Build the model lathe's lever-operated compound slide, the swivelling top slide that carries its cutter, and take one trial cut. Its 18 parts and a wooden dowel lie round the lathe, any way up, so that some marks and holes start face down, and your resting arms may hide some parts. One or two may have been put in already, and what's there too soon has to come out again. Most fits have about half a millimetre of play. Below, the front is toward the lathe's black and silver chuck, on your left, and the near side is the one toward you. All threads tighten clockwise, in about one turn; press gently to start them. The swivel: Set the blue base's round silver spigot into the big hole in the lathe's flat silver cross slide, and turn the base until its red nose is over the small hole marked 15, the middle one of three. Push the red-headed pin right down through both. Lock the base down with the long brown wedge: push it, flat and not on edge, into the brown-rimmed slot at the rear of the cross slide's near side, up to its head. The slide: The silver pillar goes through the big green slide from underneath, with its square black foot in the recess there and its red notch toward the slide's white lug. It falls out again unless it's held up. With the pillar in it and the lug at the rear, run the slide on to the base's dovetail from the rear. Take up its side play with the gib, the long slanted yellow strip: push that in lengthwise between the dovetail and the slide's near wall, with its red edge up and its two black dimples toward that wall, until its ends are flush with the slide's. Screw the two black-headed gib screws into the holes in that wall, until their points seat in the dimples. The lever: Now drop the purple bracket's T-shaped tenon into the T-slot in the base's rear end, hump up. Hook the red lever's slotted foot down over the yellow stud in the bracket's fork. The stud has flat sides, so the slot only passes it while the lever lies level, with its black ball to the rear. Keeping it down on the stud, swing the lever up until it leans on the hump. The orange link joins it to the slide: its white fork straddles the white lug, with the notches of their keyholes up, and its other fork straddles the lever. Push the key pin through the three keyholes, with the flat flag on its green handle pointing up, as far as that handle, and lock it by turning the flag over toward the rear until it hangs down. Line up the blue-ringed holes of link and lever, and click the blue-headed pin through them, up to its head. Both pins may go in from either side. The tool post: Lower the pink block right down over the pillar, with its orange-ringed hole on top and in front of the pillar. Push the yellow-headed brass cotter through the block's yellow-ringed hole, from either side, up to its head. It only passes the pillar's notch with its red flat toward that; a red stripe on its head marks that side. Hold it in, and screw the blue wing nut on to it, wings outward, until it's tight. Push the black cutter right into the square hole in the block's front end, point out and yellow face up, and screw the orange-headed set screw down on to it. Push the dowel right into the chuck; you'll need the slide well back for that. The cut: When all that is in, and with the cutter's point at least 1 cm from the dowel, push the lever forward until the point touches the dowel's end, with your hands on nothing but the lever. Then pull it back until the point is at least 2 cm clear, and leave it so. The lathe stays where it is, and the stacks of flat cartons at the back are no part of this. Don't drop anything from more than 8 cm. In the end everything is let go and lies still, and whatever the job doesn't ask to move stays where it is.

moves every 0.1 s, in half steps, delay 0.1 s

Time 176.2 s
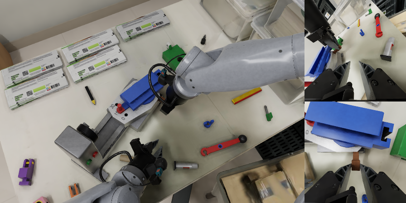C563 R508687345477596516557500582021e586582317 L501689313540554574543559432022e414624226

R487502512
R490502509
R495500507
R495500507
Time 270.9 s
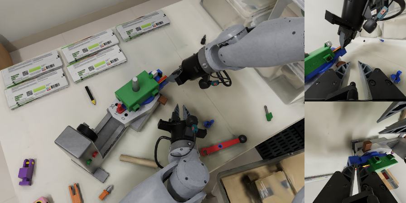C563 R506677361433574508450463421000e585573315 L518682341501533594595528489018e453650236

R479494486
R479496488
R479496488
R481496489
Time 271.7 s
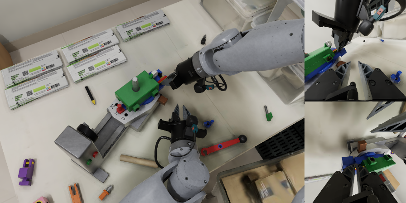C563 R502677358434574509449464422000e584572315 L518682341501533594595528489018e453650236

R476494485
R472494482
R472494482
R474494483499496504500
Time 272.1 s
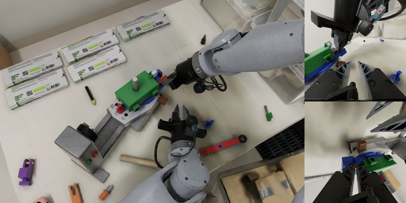C563 R502677358434575510448465422001e584572315 L518682341501533594595528489018e453650236

R474494483498496506500
R474494483496496505500
R474494483496496505500
R487496495
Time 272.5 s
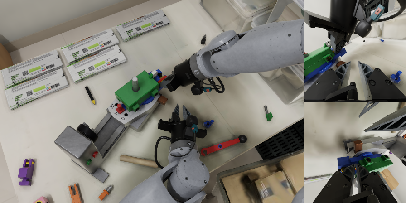C563 R500677356433574508450463421000e584572316 L518682341501533594595528489018e453650236

R494496500
R494496500
R494496500
R493496502
R493496502
R494496500
R496496501
R496496501
R495498502
R495498502
R502498501
R510498501
R525484502
R534472501
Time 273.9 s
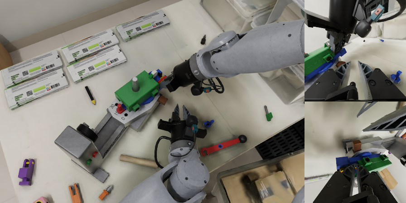C563 R501676356432573507451463421000e585572315 L518682341501533594595528489018e453650236

R530470504495508502500
R526474505489514502500
R518484502482522504500
R509490503477526505500
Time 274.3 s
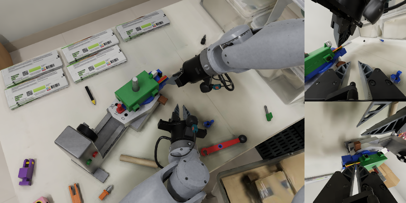C563 R506671356432573508446458427000e591570312 L518682341501533594595528489018e453650236

R508494501477526505500
R505492504477526505500
R506492502477526505516
R505494504477526505516
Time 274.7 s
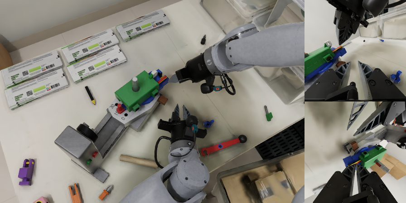C563 R508670356431572508435445448004e594571310 L518682341501533594595528489018e453650236

R505494504477526505509
R505494504477526505500
R505496504477526505500
R504496506477526505500
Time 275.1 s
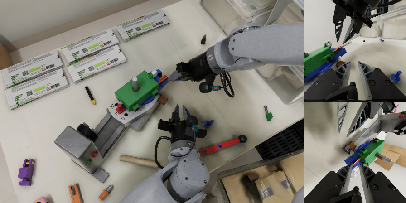C563 R509669357431572509429435472016e596572309 L518682341501533594595528489018e453650236

R504496506475526504500
R504498506475526504500
R506498508478526503500
R506500508478526503500
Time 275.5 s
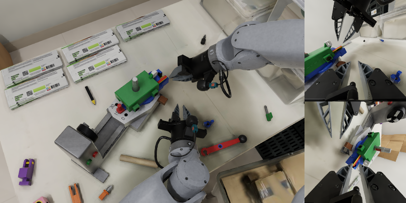C563 R510669358430571510428430499016e597572309 L518682341501533594595528489018e453650236

R503500510477526505500
R503502510477526505500
R504504508477526505500
R504504508475528504500
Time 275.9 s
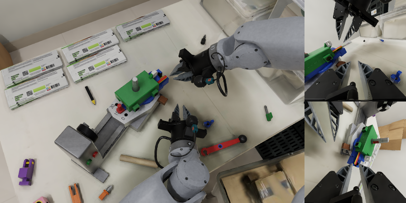C563 R510668359430571511433430524016e597573309 L518682341501533594595528489018e453650236

R504504508476528502500
R501504509478526503500
R497506508482520502500e501512503
R497510508487514502500e499512504
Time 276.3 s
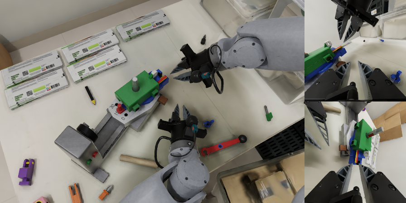C563 R510669360431571513442434548016e597574309 L518682341501533594595528489018e453650236

R496510505488514504500
R499510504491510501500
R497506501496504499500
hold
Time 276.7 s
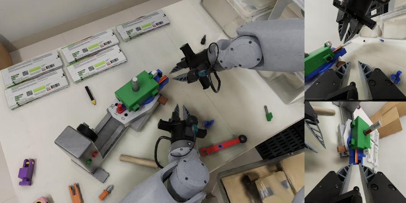C563 R510670361431571513447437558016e596575310 L518682341501533594595528489018e453650236

hold
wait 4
R492508506
R483518511
R487514506
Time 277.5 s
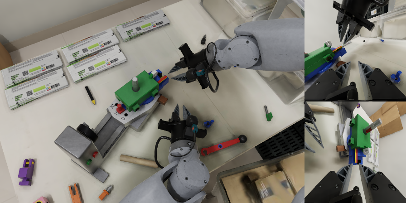C563 R509672362431571514448438558016e595575311 L518682341501533594595528489018e453650236

R489514500
R487512502
R489510500
R492508499
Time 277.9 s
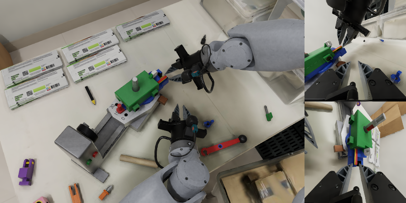C563 R506674363431571513447438558016e591576313 L518682341501533594595528489018e453650236

R493506502
R495504502500500500483
R497500501499500502483
R500500500499500502493
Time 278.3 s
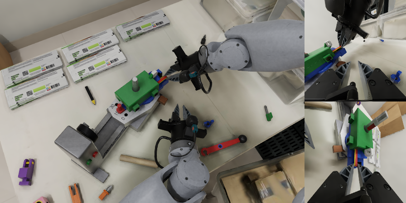C563 R505675363431571513447438558008e590577314 L518682341501533594595528489018e453650236

R500500500500500500493
R500500500500500500493
R497500497
R495500496
R494500494
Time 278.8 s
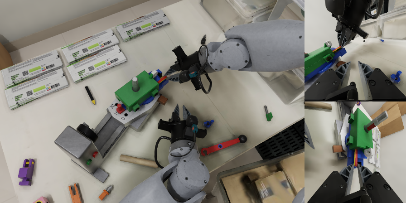C563 R505675363431571513447438558008e590577314 L518682341501533594595528489018e453650236

R492500493
R491500490
R489498488
R488498487
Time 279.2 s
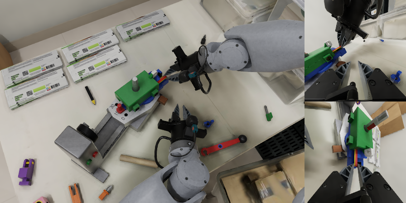C563 R505676363431571514448438558008e590577314 L518682341501533594595528489018e453650236

R484498484
R486498485
R486498485
R486498485
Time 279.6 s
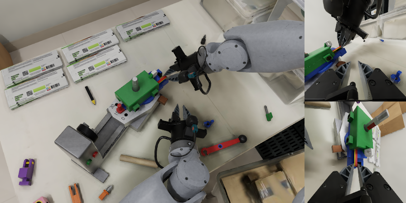C563 R505676363432572515448438558008e590577314 L518682341501533594595528489018e453650236

R486498485
R486498485
R486498485
R486498485
R486498485
R486498485
R486498485
R486498485
R486498485
R486498485
R491498490
R496498494
R498498495
R498500495
R500500500
R504500501
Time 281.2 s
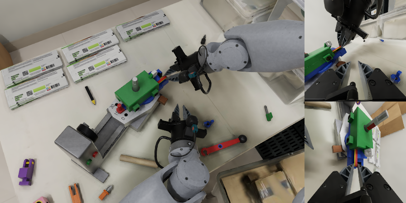C563 R505676363431571514447438558008e590577314 L518682341501533594595528489018e453650236

R505500504
R508500507
R507500505
R503500503
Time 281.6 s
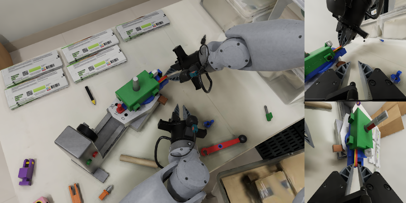C563 R505676364431571513447438558008e590577314 L518682341501533594595528489018e453650236

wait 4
R501502503
R498502499
R497500497
R496500494
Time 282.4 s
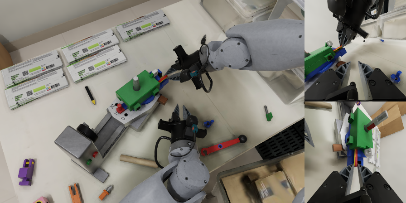C563 R506676364431571513447438558008e590577314 L518682341501533594595528489018e453650236

R494500494
R490500492
R488502492
R487502489
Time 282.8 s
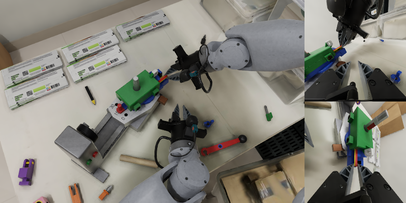C563 R505676364431571514448438558008e590577314 L518682341501533594595528489018e453650236

R486500487
R500500500500500500493
R500500500
R504502506
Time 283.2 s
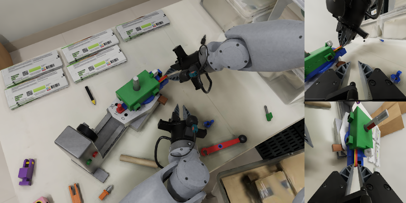C563 R505676364431571514448438558008e590577314 L518682341501533594595528489018e453650236

R504502506
R502502505
R503502503
R503502503
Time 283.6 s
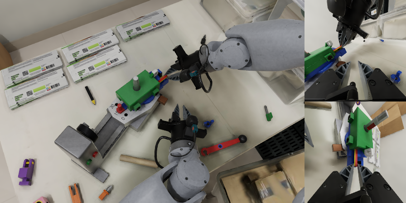C563 R505676364431571513448438558008e590577314 L518682341501533594595528489018e453650236

R507502509
R512502513
R516502516
R516502516
R514502515
